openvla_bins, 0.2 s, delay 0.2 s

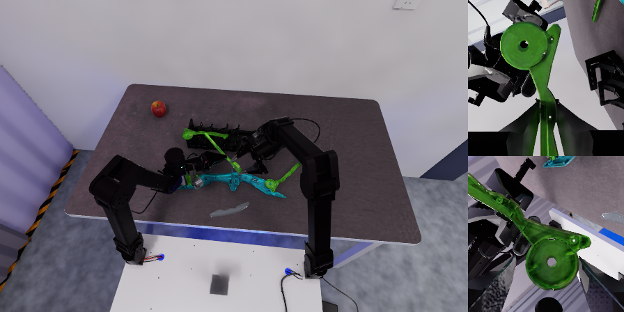R 14 38 899, -85 51 15, 53 76 37, 59. L -41 5 933, 95 -24 20, -13 26 96, 17. Camera 941, 0 -57 -82

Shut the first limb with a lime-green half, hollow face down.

129 128 128 127 128 128 169 128 128 128 128 128 128 6
